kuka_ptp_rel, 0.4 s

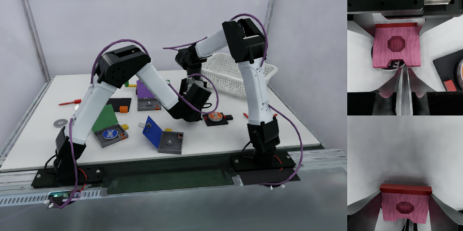R joints 27 116 82 -44 10 41, 357 -134 19, 25 -5 -97, -26 -97 -1, 62. L joints -69 127 71 23 -49 -26, 292 -127 20, 89 -24 -38, -26 -96 0, 11. Camera -575 52 607, 82 -9 -56, -11 -99 0

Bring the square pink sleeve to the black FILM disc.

R: PTP_REL {A1 0.02, A2 0.20, A3 0.29, A4 0.74, A5 0.60, A6 0.15}
R: GRIP(21.8)
L: PTP_REL {A1 0.12, A2 -0.13, A3 0.04, A4 -0.50, A5 -0.16, A6 0.32}
L: GRIP(11.7)
